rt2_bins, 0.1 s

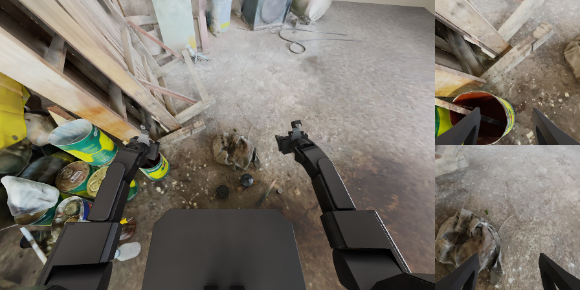R 585 -270 427, 84 15 -52, 24 -96 12, 59. L 547 306 428, 75 -1 -66, -18 -96 -20, 50. Base. Camera 217 26 975, 50 0 -86, 0 -100 0

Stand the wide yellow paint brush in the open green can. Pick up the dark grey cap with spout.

0 126 131 125 129 127 133 102 125 128 127 128 130 123 128 128 128 128
